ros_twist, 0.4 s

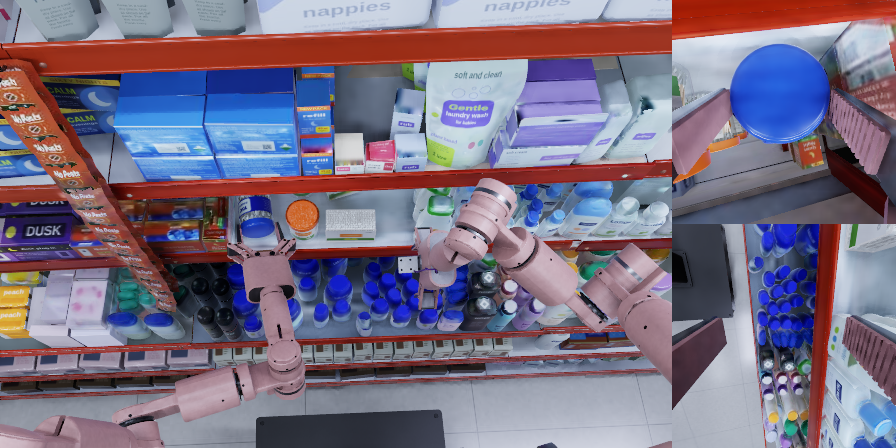R 382 -125 97, 22 7 -97, 97 -1 22, 81. L 510 182 43, 88 19 -43, -12 97 20, 70. Camera 0 39 1188, 41 -1 -91, -4 -100 0

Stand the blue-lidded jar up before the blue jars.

right_twist: {linear: {x: 0.000, y: 0.000, z: 0.000}, angular: {x: 0.00, y: 0.00, z: 0.00}}
right_gripper: {position: 0.081}
left_twist: {linear: {x: 0.002, y: -0.008, z: 0.000}, angular: {x: 0.00, y: -0.01, z: 0.00}}
left_gripper: {position: 0.081}
